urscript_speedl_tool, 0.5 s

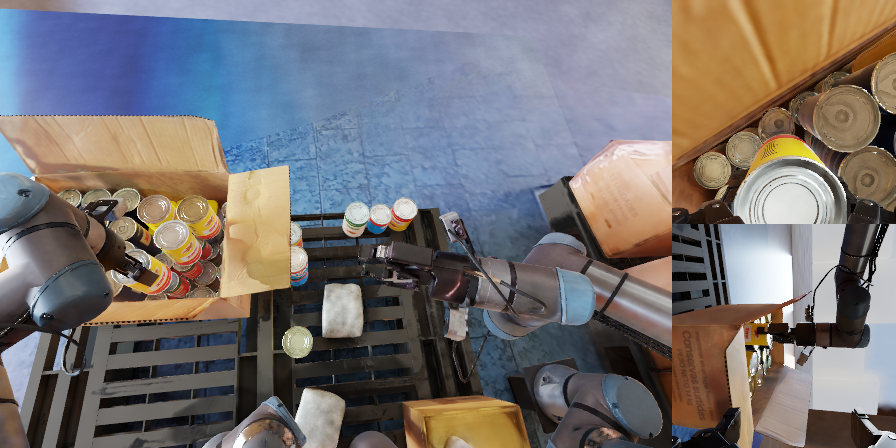R 73 484 144, -96 19 22, -19 -98 5, 88. L -364 658 167, 1 100 0, -88 0 48, 73. Camera 1102, 7 92 39, 100 -7 0

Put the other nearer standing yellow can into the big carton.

speedl(in_tool([0.000, 0.001, -0.001, 0.00, 0.00, 0.00]), a=5) # right
rq_move(0) # right
speedl(in_tool([0.001, -0.001, 0.012, 0.00, 0.00, 0.00]), a=5) # left
rq_move(159) # left
